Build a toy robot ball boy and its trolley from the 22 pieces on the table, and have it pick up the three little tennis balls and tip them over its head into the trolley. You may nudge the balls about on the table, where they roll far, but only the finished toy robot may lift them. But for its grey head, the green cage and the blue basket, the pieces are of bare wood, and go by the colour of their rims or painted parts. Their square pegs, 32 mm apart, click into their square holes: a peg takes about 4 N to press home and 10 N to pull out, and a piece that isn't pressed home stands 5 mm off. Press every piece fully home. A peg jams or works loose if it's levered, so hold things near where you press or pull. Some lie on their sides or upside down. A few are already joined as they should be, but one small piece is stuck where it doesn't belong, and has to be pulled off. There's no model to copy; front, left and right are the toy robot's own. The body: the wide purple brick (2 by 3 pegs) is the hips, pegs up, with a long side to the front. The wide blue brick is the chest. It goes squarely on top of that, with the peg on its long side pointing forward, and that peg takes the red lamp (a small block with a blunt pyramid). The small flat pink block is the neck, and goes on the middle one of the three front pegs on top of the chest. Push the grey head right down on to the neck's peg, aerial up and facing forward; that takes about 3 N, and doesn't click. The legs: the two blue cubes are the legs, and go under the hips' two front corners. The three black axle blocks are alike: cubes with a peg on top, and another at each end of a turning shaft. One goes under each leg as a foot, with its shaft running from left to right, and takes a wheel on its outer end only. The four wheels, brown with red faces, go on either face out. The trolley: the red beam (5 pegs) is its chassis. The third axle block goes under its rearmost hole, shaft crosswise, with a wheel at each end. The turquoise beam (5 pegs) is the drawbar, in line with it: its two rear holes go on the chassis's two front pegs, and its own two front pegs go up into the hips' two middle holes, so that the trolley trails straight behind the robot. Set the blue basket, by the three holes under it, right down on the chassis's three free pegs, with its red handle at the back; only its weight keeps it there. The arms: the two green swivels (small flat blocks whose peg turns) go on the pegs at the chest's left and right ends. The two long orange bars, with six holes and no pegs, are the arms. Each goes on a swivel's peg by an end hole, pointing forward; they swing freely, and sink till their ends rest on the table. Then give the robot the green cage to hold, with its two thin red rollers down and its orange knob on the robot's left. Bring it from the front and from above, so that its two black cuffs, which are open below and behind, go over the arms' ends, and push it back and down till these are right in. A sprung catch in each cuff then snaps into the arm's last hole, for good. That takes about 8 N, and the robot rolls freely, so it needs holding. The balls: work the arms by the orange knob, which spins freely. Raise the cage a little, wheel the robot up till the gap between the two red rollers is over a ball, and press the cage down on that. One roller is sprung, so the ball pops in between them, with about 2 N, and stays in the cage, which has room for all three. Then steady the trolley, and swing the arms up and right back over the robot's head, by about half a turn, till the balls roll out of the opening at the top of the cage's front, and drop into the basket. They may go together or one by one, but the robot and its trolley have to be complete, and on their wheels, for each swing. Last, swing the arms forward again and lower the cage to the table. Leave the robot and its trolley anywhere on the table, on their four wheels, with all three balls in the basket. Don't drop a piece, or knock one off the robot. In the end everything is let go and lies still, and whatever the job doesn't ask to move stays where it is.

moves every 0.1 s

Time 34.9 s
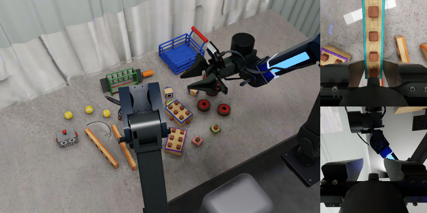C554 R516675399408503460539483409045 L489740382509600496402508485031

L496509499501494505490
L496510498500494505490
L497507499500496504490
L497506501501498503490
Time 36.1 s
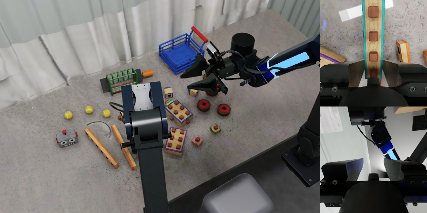C554 R516675399408503460539483409045 L489746382505600496402504479031

L498501501
L498500500
hold
hold
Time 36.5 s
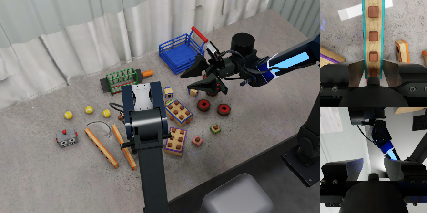C554 R516675399408503460539483409045 L489747382504600497402503478031

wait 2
L497502502501500501490
L495503503501500502490
L496503502
L499503501
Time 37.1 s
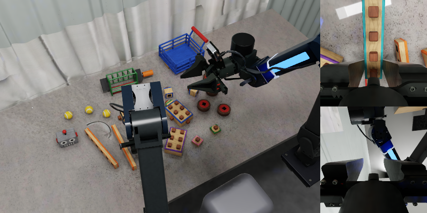C554 R516675399408503460539483409045 L488747382502600498402502478031

L502503501
L501502501
hold
hold
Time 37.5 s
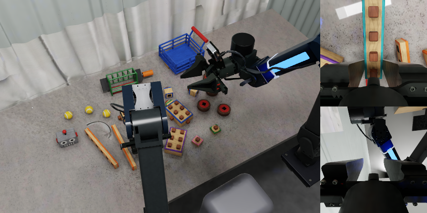C554 R516675399408503460539483409045 L488748382502600498402502478031

hold
L501502500
L502503498
L502503499
L501503499
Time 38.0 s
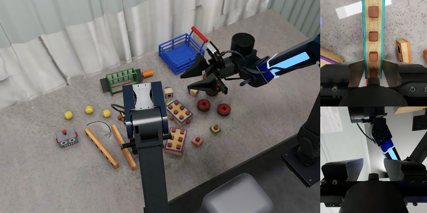C554 R516675399408503460539483409045 L489749382502600498402502478031

L501503499
L500503499
L500503499
L500503498
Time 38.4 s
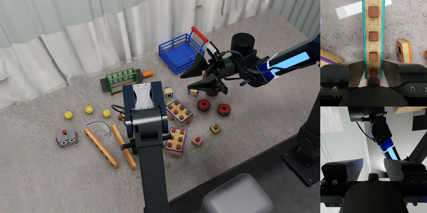C554 R516675399408503460539483409045 L489749382502600498402502478031

L500502498
L500501498
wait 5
L500503498499500501490
L501505496498500502490
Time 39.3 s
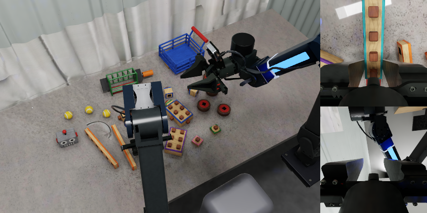C554 R516675399408503460539483409045 L489750382502600498402501478031

L501507494
L501509492499500499490
L502510490
L502508491
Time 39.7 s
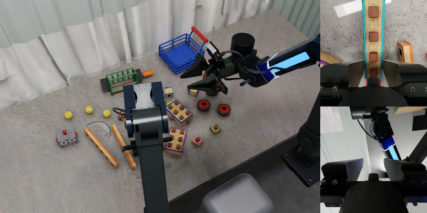C554 R516675399408503460539483409045 L489751382501600500402501478031

L502508490496500497490
L502510487494500496490
L502510487494500496490
L502510488493500499490
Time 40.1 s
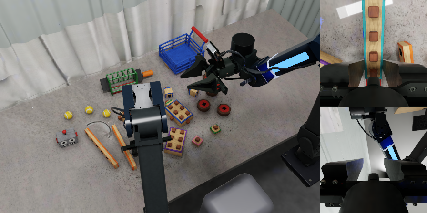C554 R516675399408503460539483409045 L489751382503600498403503478031

L501510488492500501490
L502509487495500501490
L502509488498500501490
L501509489
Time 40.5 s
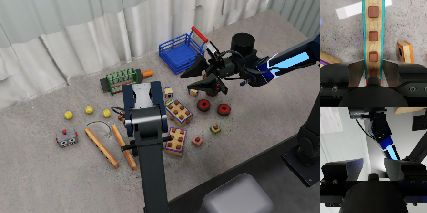C554 R516675399408503460539483409045 L489751382503600498402502478031

L501509489496500500490
L502509488496500500490
L502509488496500500490
L502509488496500500490
L502509488496500500490
L502509488496500500490
L502509488495500500490
L501506491497500500490
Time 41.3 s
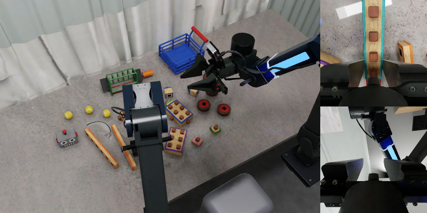C554 R516675399408503460539483409045 L489751382502600498402502478031

L500503495
L500502497499500500490
L499499500500500500490
L500500500500500500516
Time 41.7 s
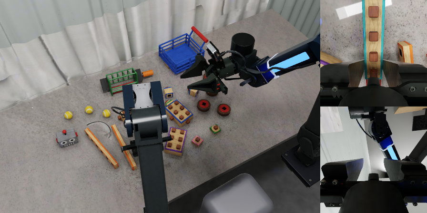C554 R516675399408503460539483409045 L489751382503600498403502478032

L500500499500500500516
L500500499500500500513
hold
hold
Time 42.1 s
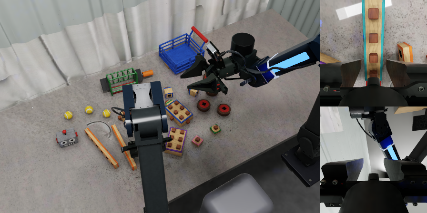C554 R516675399408503460539483409045 L489751381503600497403502478045

hold
hold
R490506510495504495538 L499498501
R481512521491507490538 L500497500
R484513519491507491524 L500498500
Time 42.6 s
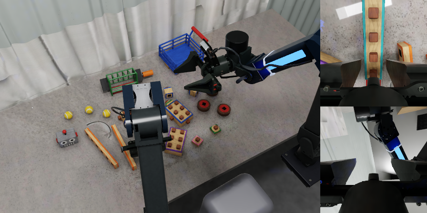C554 R512677403407507465533475409081 L489751381503600498403502478045

R485516518491507490505 L500498499
R481518521490508489500 L500497499
R486514516493507491500 L500498499
R488518516492507490500 L500498499
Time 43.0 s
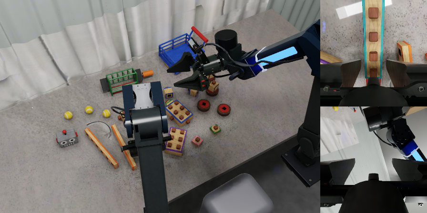C554 R506682410405515472520463410083 L489750382502600498403502478045

R484521520491508488500 L500498499
R483528523490510485500 L500497499
R484530521490510484500 L500496500
R486531520490510483500 L500496500
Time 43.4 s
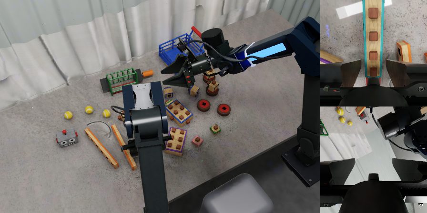C554 R500690417406530481502450413083 L489749382502600498403502478045

R488532518491510483500 L500497500
R491533516492510482500 L500497500
R493534515492510482500 L500496500
R496534514493509482500 L500496500
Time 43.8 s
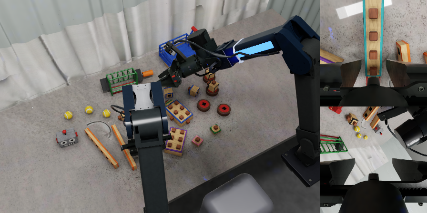C554 R496701423413549489479444420083 L489748381502600498403502478045

R498535513493509482500 L500496500
R501534510494509481500 L500496500
R502534509494508481500 L500496500
R505533507495508480500 L500496500
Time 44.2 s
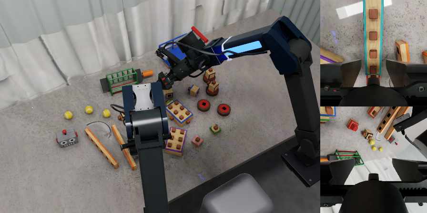C554 R495713427426567493458446427083 L489747381502600498403502478045

R508533506496507480500 L500496500
R510532504496507480500 L500496500
R512531504496507479500 L500496500
R514529503497506479500 L500496501
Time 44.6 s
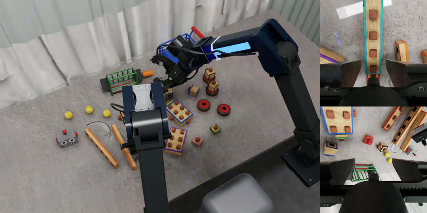C554 R498723429446584496439457433083 L489746381502600498403502478045

R516528501498505479500 L500496501
R519526500498505478500 L500496500
R521525499498504478500 L500495500
R523522499499504478500 L500496500
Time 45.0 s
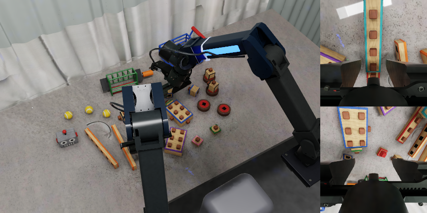C554 R503731430469595497426474437083 L489745381502600498403502478045

R524520498499503478500 L501496500
R516513498500502486500 L501497500
R515512498500501488500 L500497500
R513512499500501488500 L500497500
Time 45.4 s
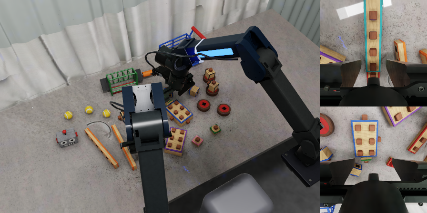C554 R508736429487599498422488439083 L489744381503600498403502478045

R514513498500501487500 L500497500
R512512498500501491500 L500497500
R508511499500501494500 L501497500
R506510500500501496500 L500498500
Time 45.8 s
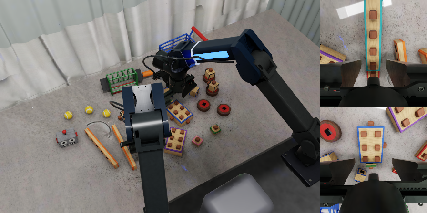C554 R511739429496600498420496439083 L489743381502600498403502478045

R506511499500500496500 L500498501
R505511499500500496500 L500498501
R505511499500500496500 L500498501
R504508499499500497500
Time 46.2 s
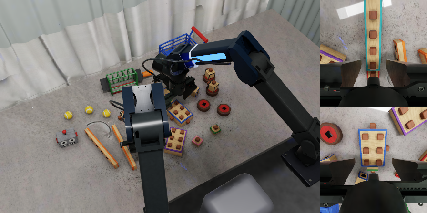C554 R513742429499600499420499439083 L489743381502600498403502478045

R502504500
R502503500
R503503499
R503504499
R503503499
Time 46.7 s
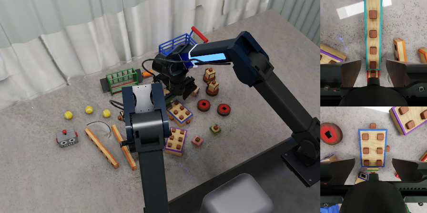C554 R513742429500600498420499439083 L489743382502600498403502478045

R502503499
R501501500
hold
hold
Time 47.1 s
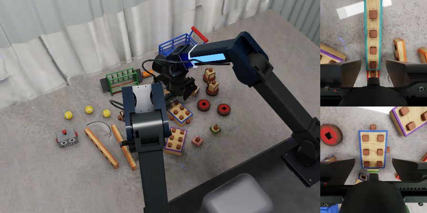C554 R513743429501600498420499439083 L489743382502600498403502478045

hold
R500507502
R500513502
R500516502
R499514501
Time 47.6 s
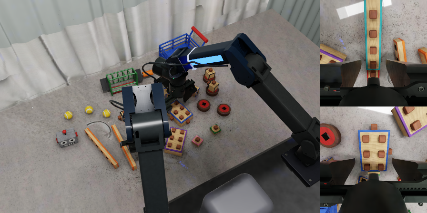C554 R513747429501600497420500440083 L489743382502600498403502478045

R499509501
R499508501501499501500
R499508501
R499509501
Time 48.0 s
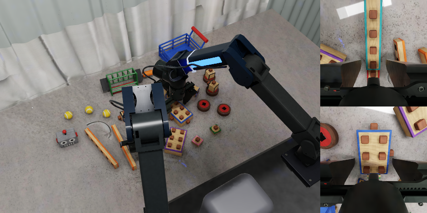C554 R513750429501600498420499440083 L489743382502600498403502478045

R499507500
R500507500
R499507500
R499507501
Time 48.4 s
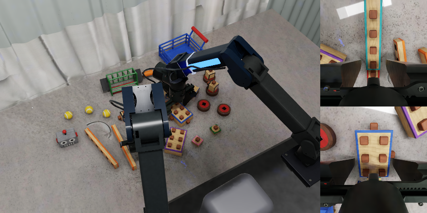C554 R513753429501600498420499440083 L489743382502600498403502478045

R500504501
hold
R500500500501499500460
R499500500501499500460
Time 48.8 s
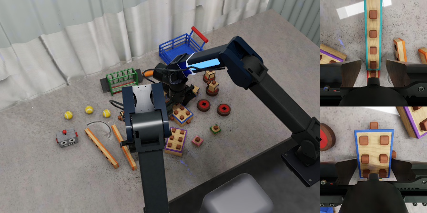C554 R513754429501600498420500440066 L489743382502600498403502478045

R499500500500499500460
R499499500500499500460
R499499499500500500460
R499499499500500500460
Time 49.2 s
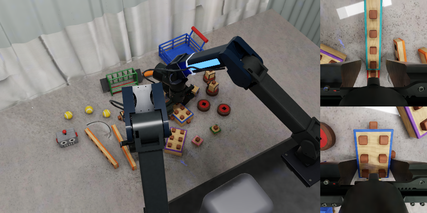C554 R513754429501600499421500439063 L489743382502600498403502478045

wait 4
R499487499500501500490 L497497498
R499474498500503500490 L494495496
R498470494500507501490 L492494495
R498474490500511501490 L491495494
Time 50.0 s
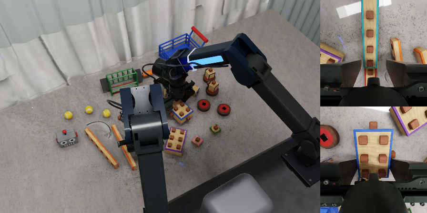C554 R512746428500600499418500443063 L487741381502600498403502477045

R498483484500515500490 L491495494
R498488480500519500490 L491494494
R497491480500521500490 L492494494
R497491480500522501490 L492494494
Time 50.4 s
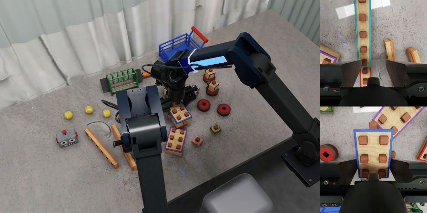C554 R511741420501600498408500462063 L484738379502600498403502477045

R499492480500523501490 L491494493
R499492481500524501490 L491494493
R498492480501523501490 L492495493
R499492479501523501490 L493495493
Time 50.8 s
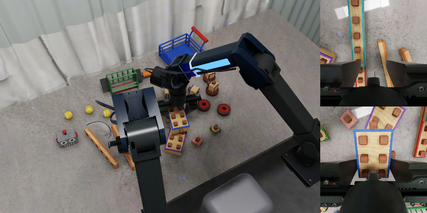C554 R511739412501600498401501488063 L480736377502600498403501477045

R500492480500523501490 L493495493
R501493481500523501490 L493494494
R502495482500522501490 L493494494
R501496482500521501490 L493495494
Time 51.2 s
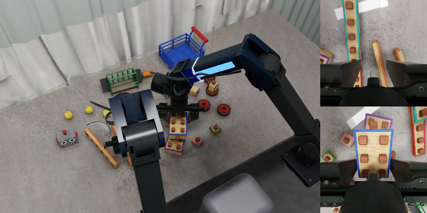C554 R511737405501600498401501515063 L477733375502600498403501477045

R500497489501514501490 L496497495
R500501493501510500490 L497498495
R500505494500508500490 L497497495
R501506494500507500490 L496497495
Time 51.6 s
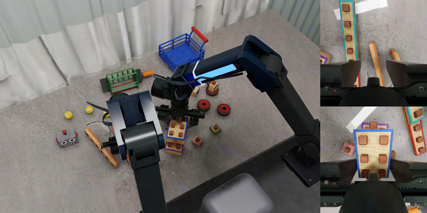C554 R511737402500600499404500526063 L476732374502600498403501477045

R501505496500505500490 L498499497
R500505497 L499499497
R500507497 L498499497
R501509497 L497498496
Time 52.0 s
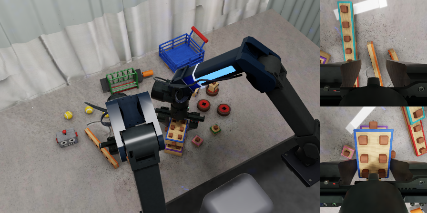C554 R510739401500600499404500529063 L475731373502600498403501477045

R500509497 L497498496
R500506498 L498499497
R501504498 L500500497
R501502499
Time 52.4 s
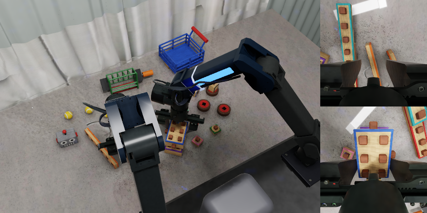C554 R510741401500600499404500529063 L474730372502600498403501477045

hold
hold
hold
hold
hold
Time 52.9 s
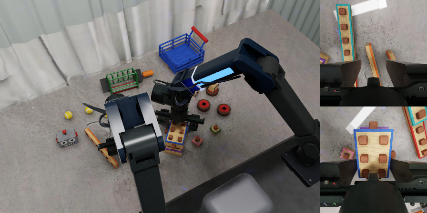C554 R510741401500600499405500530063 L474730372502600497403501477045

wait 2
R500501498
R500503497
R500504498
R500503499
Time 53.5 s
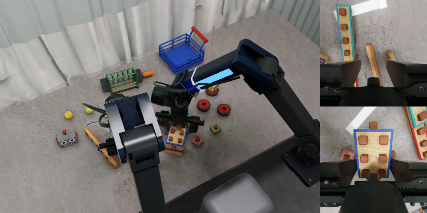C554 R510742400500600499405500530063 L474730372502600497403501478045

R500503500
R500503500
R500503501
R500502501
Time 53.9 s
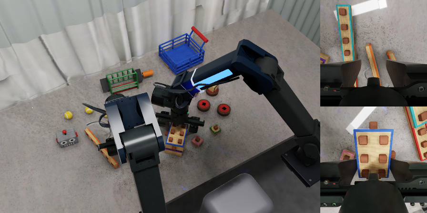C554 R510743400500600499405500530063 L474730372502600497403501478045

R500503501
R500504501
R501505501
R502505501
R502505500
R502505500
R502505501
R502505501
R502505500
R502505500
R502505500
R502505500
R502505501
R502506501
R501502500
R500499500
R501497500
R500496500
R501496503
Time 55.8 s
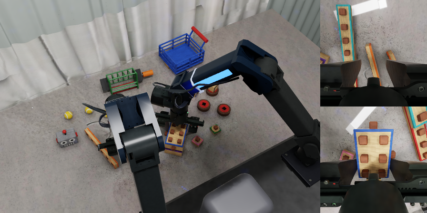C554 R510743399500600499405500530063 L474730372502600497403501478045

R502497507
R502498507
R501498503500500500490
R498499498500500501490
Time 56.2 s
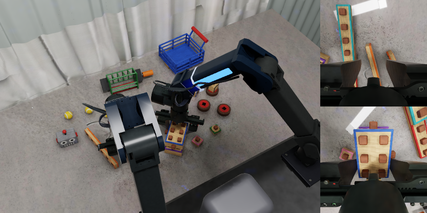C554 R510743401500600499405500531063 L474730372502600497403501478045

R499499498
hold
R499498501
R499498501
R499498501
R499498501
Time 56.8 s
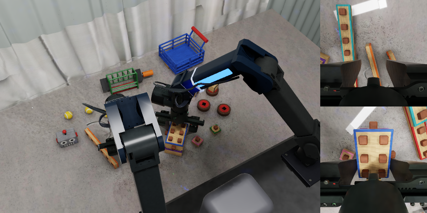C554 R510743400500600498405500530063 L474730372502600497403501478045

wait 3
R500501500
R500503499
R501504499
R501504500
